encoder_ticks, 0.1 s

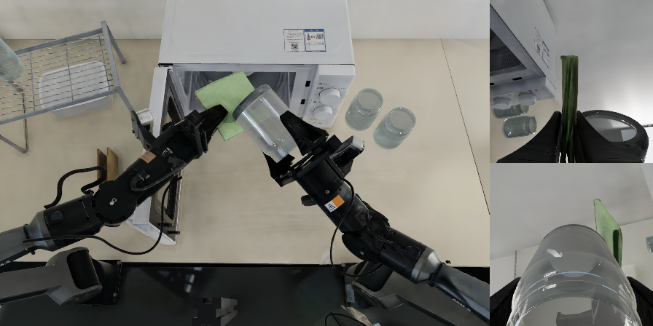R joints 48 48 -20 10 -42 99, 211 -90 368, 71 65 26, -4 41 -91, 75. L joints -62 65 -46 -73 -21 -7, 250 9 359, 75 -65 -14, -6 -27 96, 7. Camera -47 -48 866, 38 2 -93, 1 -100 -2
2597,2600,1826,2165,1572,3172,75,1340,2791,1523,1217,1810,1968,7

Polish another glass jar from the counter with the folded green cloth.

2604,2609,1831,2163,1557,2986,34,1341,2788,1525,1235,1814,1946,0
